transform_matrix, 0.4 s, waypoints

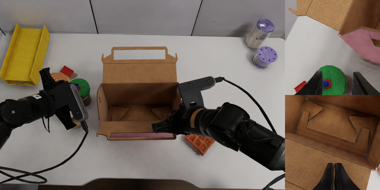R 220 -76 236, 34 35 -87, 33 -91 -24, 0. L 298 185 227, 58 -42 -70, -80 -41 -43, 29. Camera 10 5 863, 40 -1 -91, 0 -100 1
right matrix: 0.880 0.331 0.341 0.220 0.209 -0.914 0.349 -0.076 0.427 -0.236 -0.873 0.236; gripper: 0.000
left matrix: 0.108 -0.805 0.584 0.298 -0.810 -0.411 -0.417 0.185 0.576 -0.428 -0.696 0.227; gripper: 0.029

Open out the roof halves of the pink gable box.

right matrix: 0.878 0.333 0.343 0.195 0.205 -0.911 0.358 -0.073 0.432 -0.244 -0.868 0.219
left matrix: 0.338 -0.716 0.611 0.352 -0.712 -0.619 -0.332 0.216 0.616 -0.323 -0.719 0.225; gripper: 0.030
